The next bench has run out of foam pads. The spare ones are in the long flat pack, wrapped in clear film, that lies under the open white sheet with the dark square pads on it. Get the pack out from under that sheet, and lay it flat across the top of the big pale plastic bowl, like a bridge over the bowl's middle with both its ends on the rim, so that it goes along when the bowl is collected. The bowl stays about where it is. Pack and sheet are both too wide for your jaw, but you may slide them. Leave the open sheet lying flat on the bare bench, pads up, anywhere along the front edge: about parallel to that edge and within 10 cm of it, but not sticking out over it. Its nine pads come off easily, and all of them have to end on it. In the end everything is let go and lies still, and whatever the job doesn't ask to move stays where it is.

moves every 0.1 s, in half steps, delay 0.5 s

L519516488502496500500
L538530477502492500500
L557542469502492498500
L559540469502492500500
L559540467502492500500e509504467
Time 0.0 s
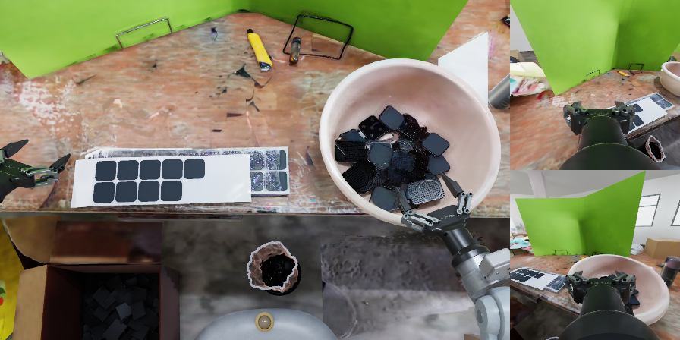C572 R584709320469530590595501532102e609712165 L392710337528559576595497468101e373668188

L561538469504492498500e507492470
L557534471504492500500
L555538469502492500500
L557540467502492498500
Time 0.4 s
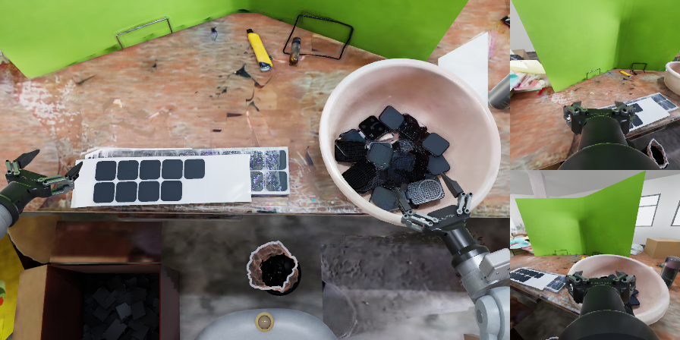C572 R584709320469530590595501532102e609712165 L399717332521558579597499475101e375672182

L557540467502490498500
L557540467502492498500e498486500
L559540467502492498500e493480509
L557542469500492500500
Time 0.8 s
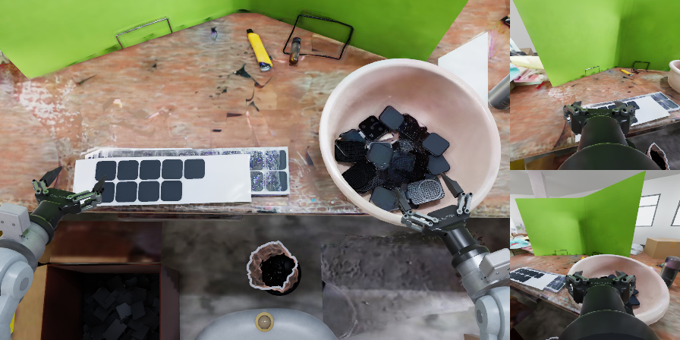C572 R584709320469530590595501532102e609712165 L409724326515555582598500482101e377672177

L559542467500492500500
L557538469502492500500
L557540467502492500500
L536526479
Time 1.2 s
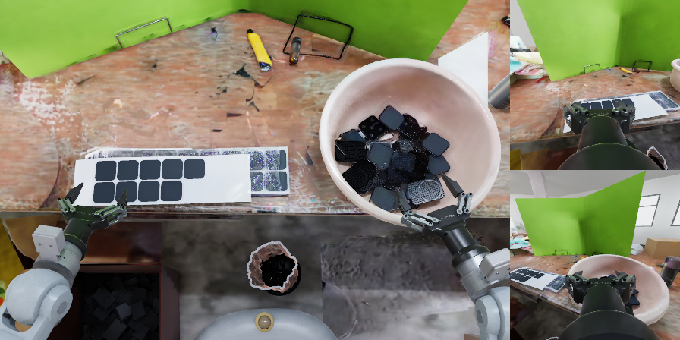C572 R584709320469530590595501532102e609712165 L419732320509553584599500490101e377671177

L532524479498498500500e493500534
L528520482502494500500e509560491
L536530475500494498500
L523520486
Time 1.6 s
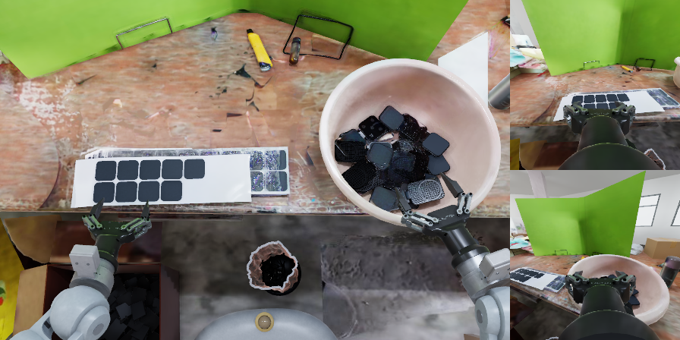C572 R584709320469530590595501532102e609712165 L429739315502551586600500498101e374668184

L517510491
L513510493502498500500
L515514489
L513510491500496500500
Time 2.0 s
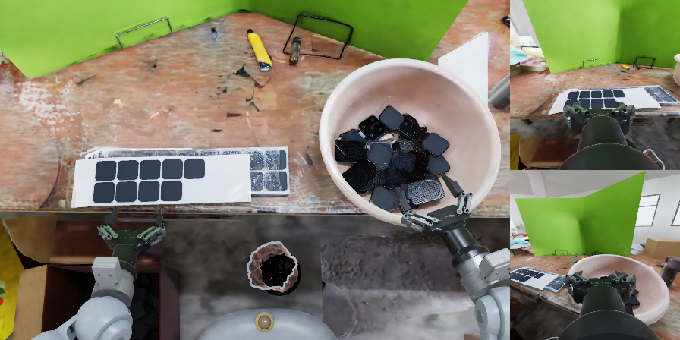C572 R584709320469530590595501532102e609712165 L435744311499551586600501500101e373671189

L510508495e513534489
L515508493500498498500
L510508495502496500500
L508508495
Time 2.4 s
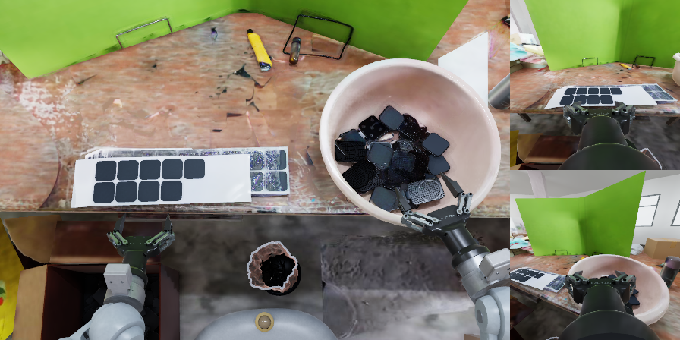C572 R584709320469530590595501532102e609712165 L438747309499550586600500502101e376680185

L506506497
hold
hold
hold
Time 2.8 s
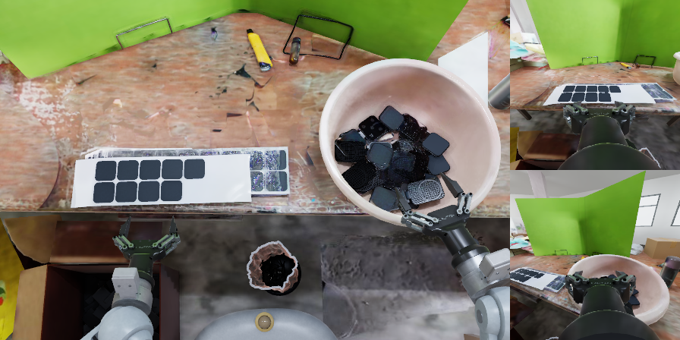C572 R584709320469530590595501532102e609712165 L440748308496550587600500504101e379686183

hold
L498522522
L497540540
L495534530
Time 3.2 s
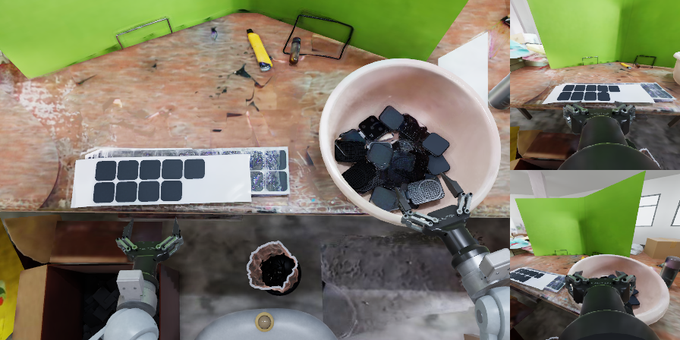C572 R584709320469530590595501532102e609712165 L441749307496550587600500505101e381690182

L494530526
L497530530
L496532528
L498522518
L499520508
L500522502
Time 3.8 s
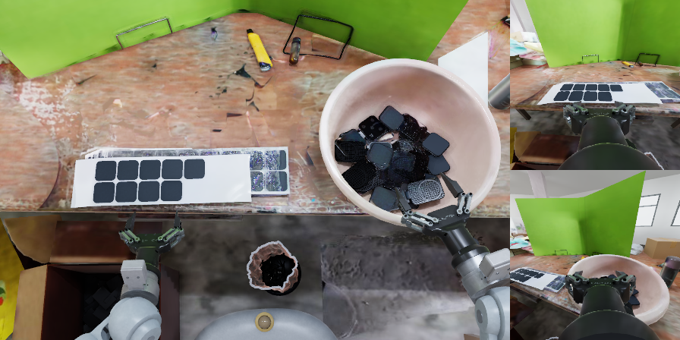C572 R584709320469530590595501532102e609712165 L441754314496549587600500504101e384697183

L500522500
L500518500
L500514502
L500512500
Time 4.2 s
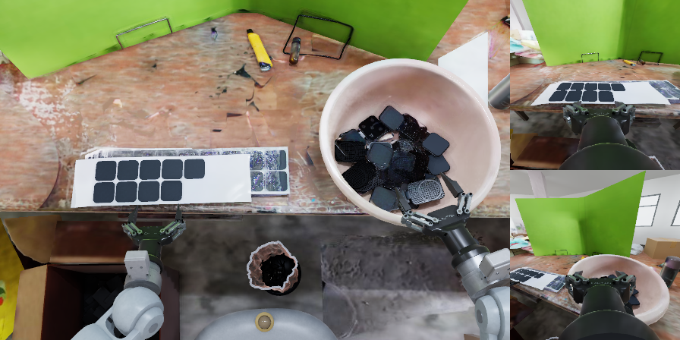C572 R584709320469530590595501532102e609712165 L440759318496550587600501505101e386702185

L500508500
L502510500
L502510500
L500506500
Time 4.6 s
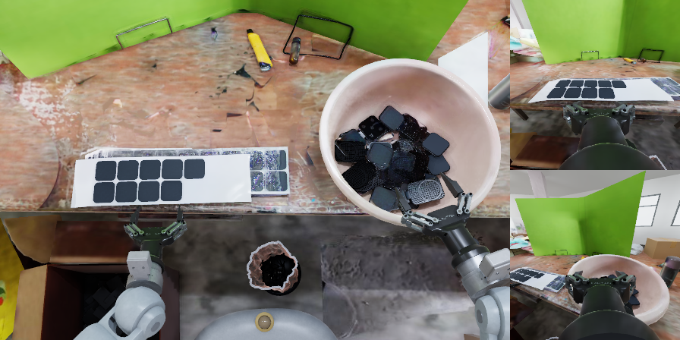C572 R584709320469530590595501532102e609712165 L440763318496550587600501505101e387703185

hold
hold
hold
L500504502
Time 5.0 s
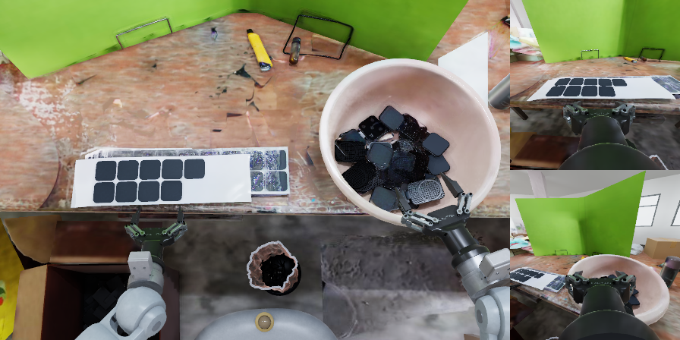C572 R584709320469530590595501532102e609712165 L440765318496550587600501505101e388704185

L500506502
L500506502
L500506500
L500506498
L502506496
L502506496
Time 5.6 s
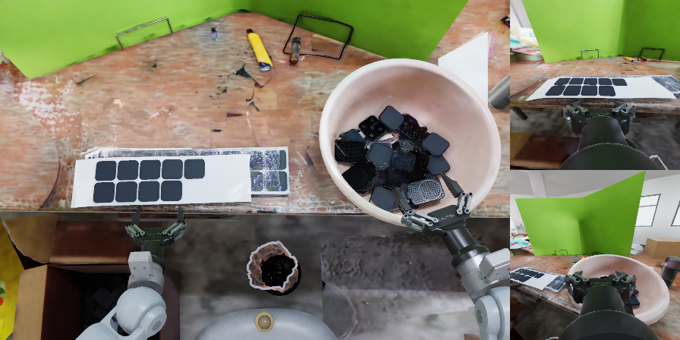C572 R584709320469530590595501532102e609712165 L440765318496549587600500505101e388705185

L500506498
L500506498
L500506496
L500506496
L500506496
L500506496
L500506496
L500504496
L501490494
L501474492
L501474510
L501480534
L498488542
L497492536
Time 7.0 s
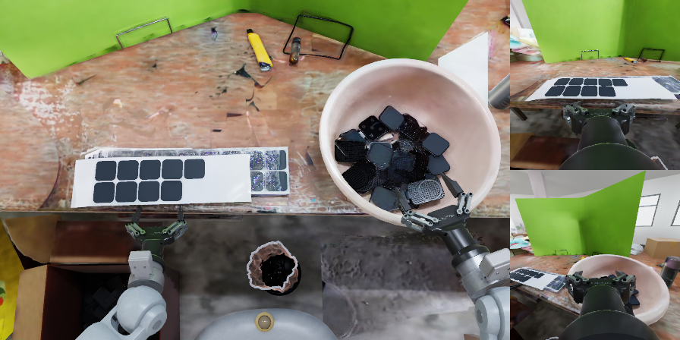C572 R584709320469530590595501532102e609712165 L440765318496550587600500505101e388705185

L497492530
L498492520
L499492516502502500500
L500494518
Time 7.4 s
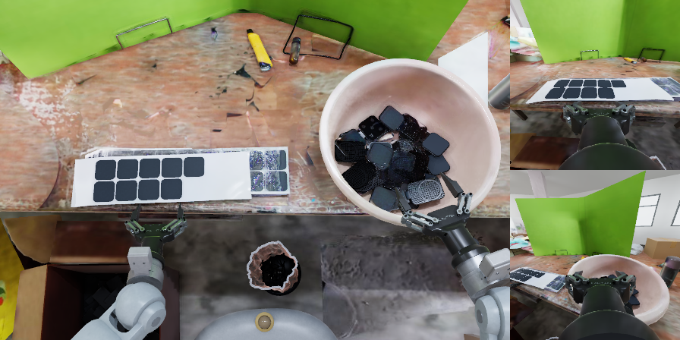C572 R584709320469530590595501532102e609712165 L440763322496550586600500505101e388705187

L498492522
L498492520
L498492520
L499494516
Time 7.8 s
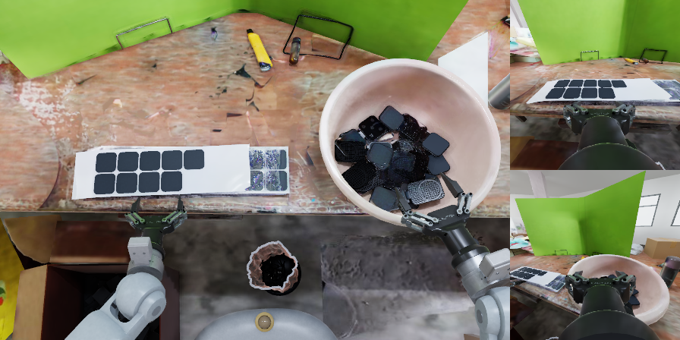C572 R584709320469530590595501532102e609712165 L440763325496550586600500504101e389708189

L499494510
L499494506
L499492506
L501490506
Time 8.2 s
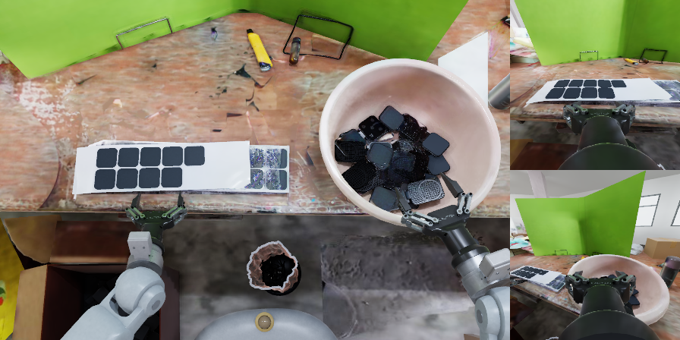C572 R584709320469530590595501532102e609712165 L440763329497550586600500504101e390709191

L502492504
L500494502
L500494502
L500494502
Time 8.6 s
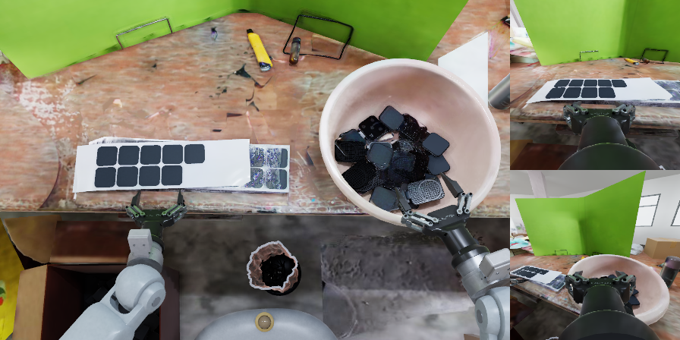C572 R584709320469530590595501532102e609712165 L439763329497550586600501504101e390710191

L500494502
L500494502
L500496502
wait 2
L498496500
L498494500
L499496506
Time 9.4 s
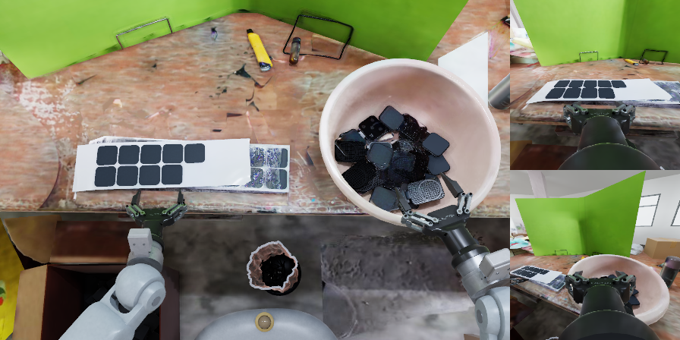C572 R584709320469530590595501532102e609712165 L440763329497550587600500504101e390710192

L501500512
L501500516
L501504514498502500500
L501506512
L499504510
L502506504
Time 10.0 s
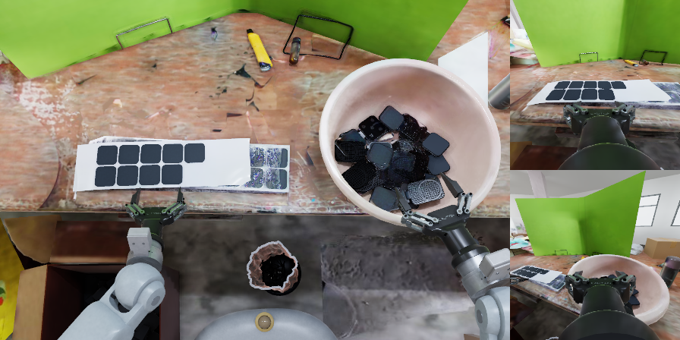C572 R584709320469530590595501532102e609712165 L440761331497549587600500504101e390710192

L502506500
L500506498
L500504498
L500504498
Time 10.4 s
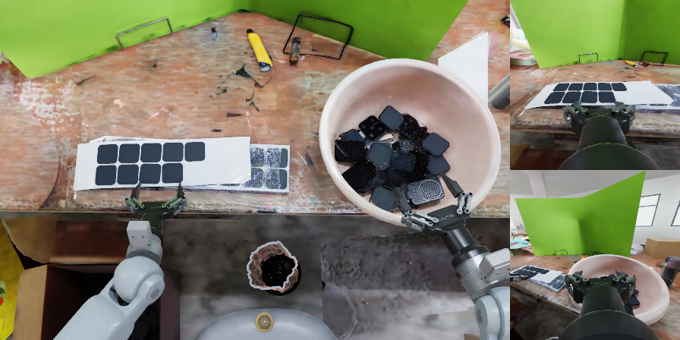C572 R584709320469530590595501532102e609712165 L440761334497549587600501503101e391711194

L500504498
L500504498
L500504498
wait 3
L500498498
L500492496
L501494488
L499496484
L499498486
L499496490
L498498498
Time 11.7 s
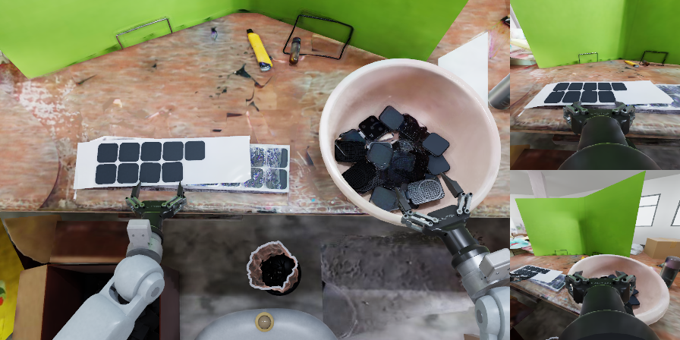C572 R584709320469530590595501532102e609712165 L440761333498550586600500503101e391711194

L498500502
L498504502
L500508500
L502506500
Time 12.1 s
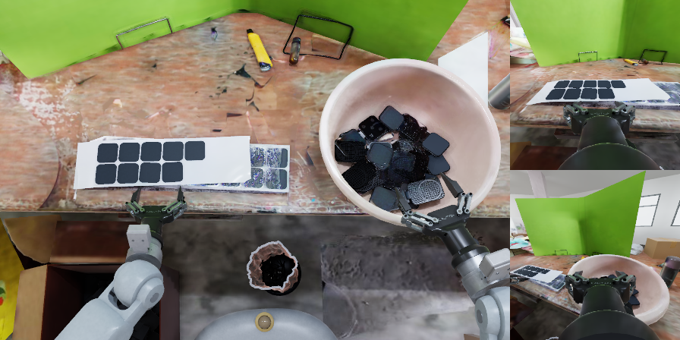C572 R584709320469530590595501532102e609712165 L440762330498551586600500502101e390710193

L500504498
L500504498
L500504498
L500504498
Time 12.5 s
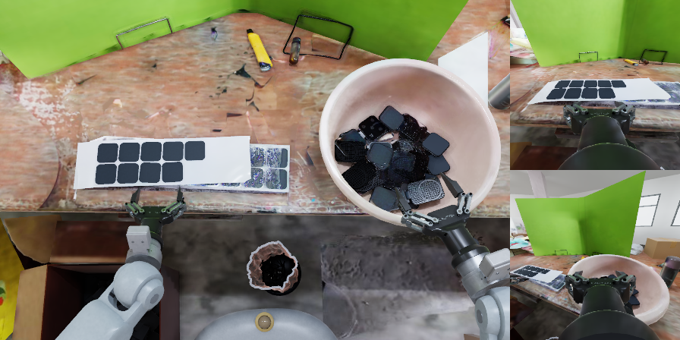C572 R584709320469530590595501532102e609712165 L439762331497550587600500503101e390710192

L500504498
L500504498
L500504498
L500504498
L500504498
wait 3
L500500500
L500498502
L501498510
L501498514
L501498516
L501498516
L500498518
L498498518
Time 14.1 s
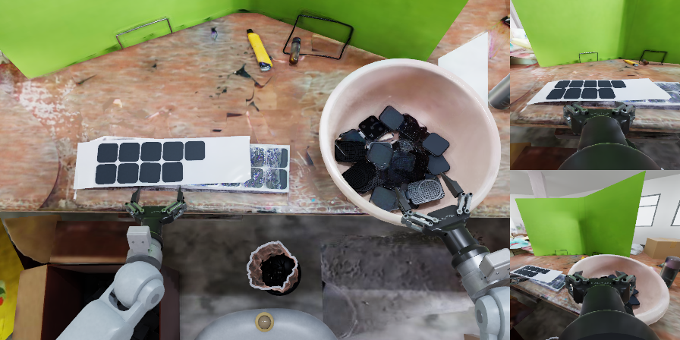C572 R584709320469530590595501532102e609712165 L440762331497550587600500503102e390710193

L499498512
L497498506
hold
hold
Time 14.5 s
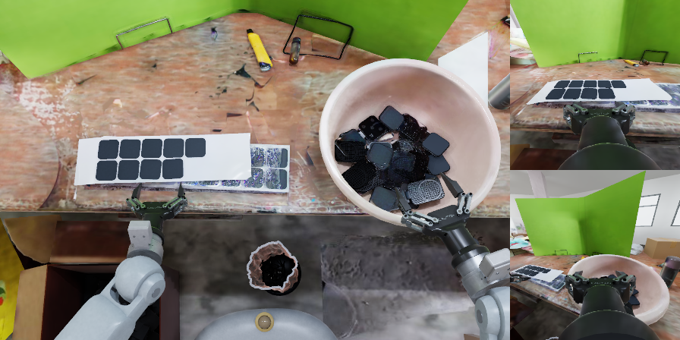C572 R584709320469530590595501532102e609712165 L440762335498550587600500503102e391712195

hold
hold
hold
hold
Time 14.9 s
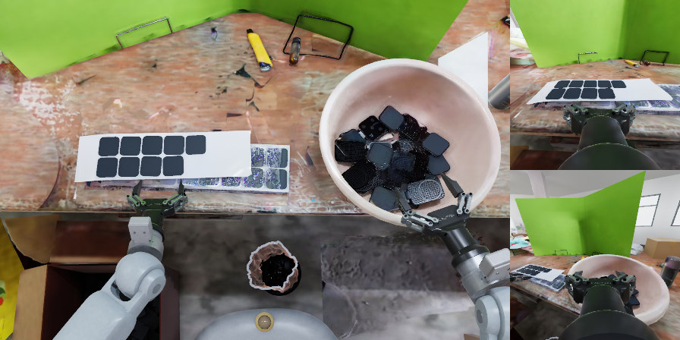C572 R584709320469530590595501532102e608712164 L440762336498550587600500503102e392713196

R479500484501496512460 L500498518
R459500468502494526460 L501498536
R451502462501492530460e476480454 L501500554500502498500
R449500461501492530472e484470454 L502500566500504498500
R449506459502492528484 L500498572502504500500
R447504459501492530492 L500498572502504500500
R449504461501492532500 L500500572
R449502463501492532500e469486469 L500498574500504500500
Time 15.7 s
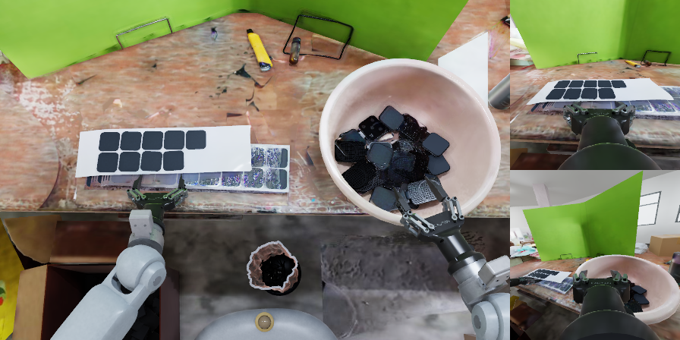C572 R577708315462523590592514536062e603712160 L440762342498550586600500502102e394715201

R449510465501492532500e474486472 L501500556
R449518465501492530500 L497498538
R456524472500492528500 L507470513494502501500
R462524479500494524500 L512440499488502501500
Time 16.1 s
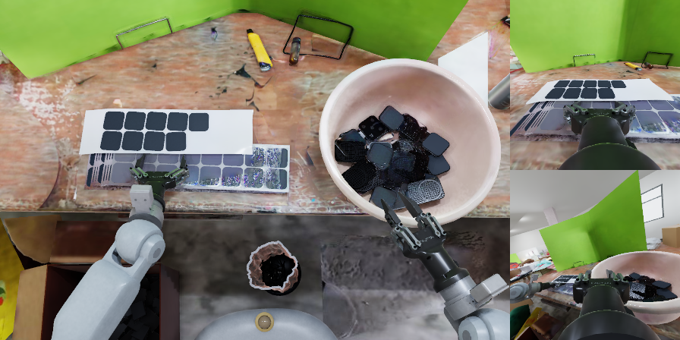C572 R567708308453512587585532542047e598709152 L440762356501550587600500499102e397718211

R469522485500496520500 L514420497490504501500e473464534
R463528485496494522500e508492497 L534436503490504501460e482468549
R459534484494494526500e516492501 L550468502484504503460
R453546482484492527500 L576488501484506501460
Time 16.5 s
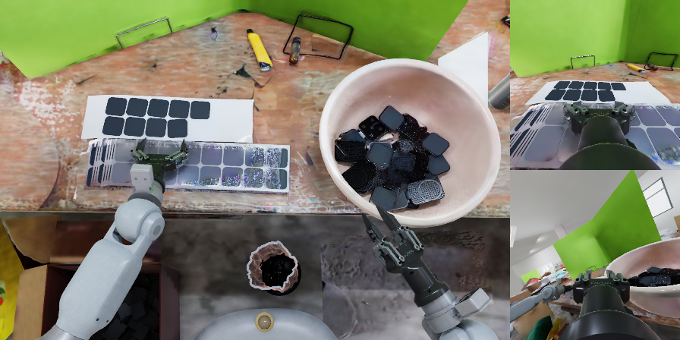C572 R556710301446499584572550548046e592707148 L441762363502555584600501497102e398718220

R455548484478492526500 L572486506488504501460e504474569
R457548488476492522500 L570492504488504501460e498458574
R458548492476492522500e515502509 L566492504488504501460
R460548495478494522500e517506514 L568496504486504501466
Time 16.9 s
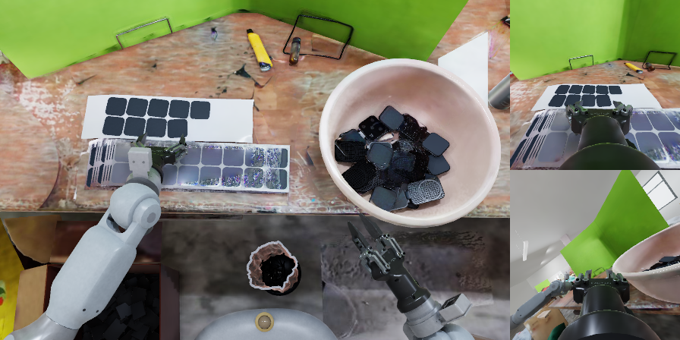C572 R549714298443492582563560549046e590707147 L446754362503564577600501495074e396714228

R460552495480492520500 L572494504486504501479e520464574
R462554497480492520500 L566492506488504503493
R464556499480494518500 L566496504488504503500
R464556499480494518500 L570498502486502501500
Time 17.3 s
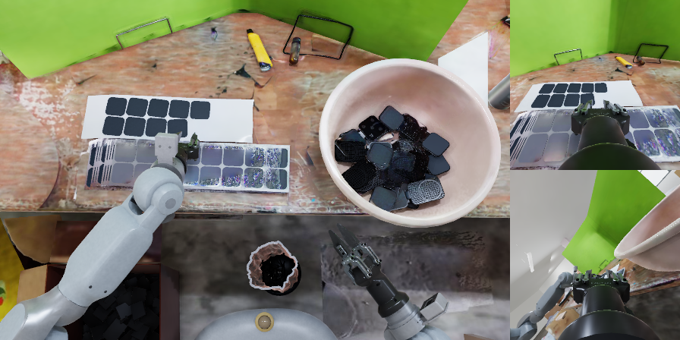C572 R540723296440495580548577541046e591707148 L460754362504572570600501492022e399710241

R464554499480494518500e506520523 L568494504488502501500
R466556501482494519500e510520525 L568496504488504501500e539464564
R464556499483494517500 L566498504486504501500e541460562
R466558501480494518500 L564496507486502503500
